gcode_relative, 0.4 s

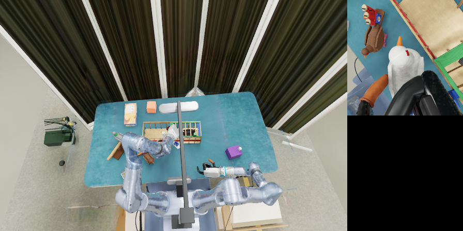R 244 -181 92, 57 20 -80, -43 90 -8, 84, tips -45 75 131, -58 147 142, -43 77 79, -57 76 66, -73 78 57. L 403 50 193, -15 31 -94, 73 -60 -31, 53, tips 16 87 127, 34 137 143, 30 84 80, 44 81 69, 59 84 56. Camera -103 22 1354, 51 -1 -86, -6 -100 -2

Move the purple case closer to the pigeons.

T1 G91 G1 X11.1 Y-27.1 Z4.6 A1.8 B4.0 C-11.8 S90.5
T2 G91 G1 X33.3 Y37.6 Z8.2 A-0.4 B-0.6 C13.1 S6.3
